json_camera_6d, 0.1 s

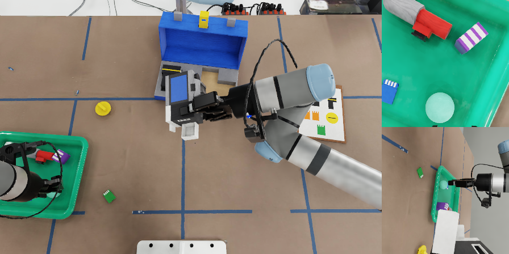R -6 -30 620, -92 21 34, -39 -22 -90, 61. L -408 189 721, 0 35 94, 95 -28 11, 42. Camera 821, 0 -35 -94
{"right": {"position": [-0.006, -0.030, 0.620], "rotation": [0.113, 0.953, -0.280, -0.386, -0.217, -0.897], "gripper": 0.061}, "left": {"position": [-0.408, 0.189, 0.721], "rotation": [-0.305, -0.892, 0.333, 0.952, -0.285, 0.110], "gripper": 0.042}}

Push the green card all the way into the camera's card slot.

{"right": {"position": [-0.006, -0.030, 0.620], "rotation": [0.113, 0.953, -0.279, -0.386, -0.217, -0.897], "gripper": 0.021}, "left": {"position": [-0.297, 0.203, 0.719], "rotation": [-0.571, -0.769, 0.287, 0.821, -0.534, 0.202], "gripper": 0.041}}
